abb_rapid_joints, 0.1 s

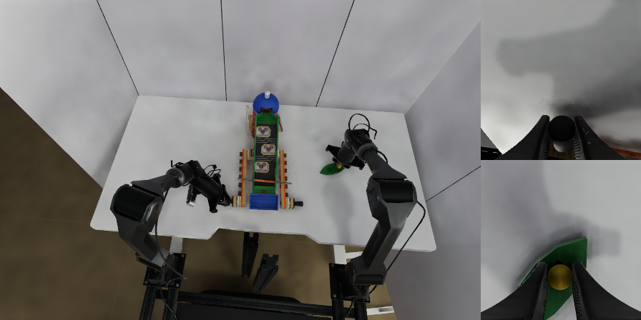R joints 3 113 -81 -7 55 39, 409 -302 26, 12 -7 -99, -52 -86 0, 19. L joints -18 94 -43 -42 45 -80, 227 124 20, -7 -49 -87, 99 3 -10, 17. Camera -149 49 993, 49 3 -87, 7 -100 1
T_ROB_R: MoveAbsJ [3.3,113.5,-80.7,-7.2,54.6,39.1], vmax, fine, tool0;
T_ROB_R: g_MoveTo 18.5;
T_ROB_L: MoveAbsJ [-18.0,93.6,-43.3,-42.0,44.9,-80.3], vmax, fine, tool0;
T_ROB_L: g_MoveTo 17.4;

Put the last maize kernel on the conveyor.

T_ROB_R: MoveAbsJ [8.1,106.3,-82.3,-8.2,62.9,40.9], vmax, fine, tool0;
T_ROB_R: g_MoveTo 0.0;
T_ROB_L: g_MoveTo 0.0;
